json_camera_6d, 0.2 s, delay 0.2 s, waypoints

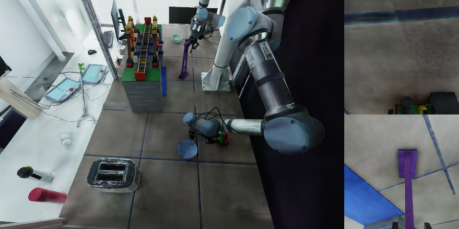R 154 -581 1353, -34 89 31, 86 43 -28, 37. L 295 176 1047, 63 49 59, 11 -82 56, 40. Camera 1019, 1 -57 -82
{"right": {"position": [0.154, -0.581, 1.353], "rotation": [0.385, -0.172, 0.907, 0.859, 0.426, -0.284], "gripper": 0.037}, "left": {"position": [0.295, 0.176, 1.047], "rotation": [-0.765, 0.291, 0.575, 0.110, -0.820, 0.562], "gripper": 0.040}}

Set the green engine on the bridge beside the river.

{"right": {"position": [0.155, -0.582, 1.353], "rotation": [0.386, -0.170, 0.907, 0.859, 0.423, -0.287], "gripper": 0.037}, "left": {"position": [0.306, 0.187, 1.062], "rotation": [-0.774, 0.279, 0.568, 0.121, -0.816, 0.566], "gripper": 0.040}}
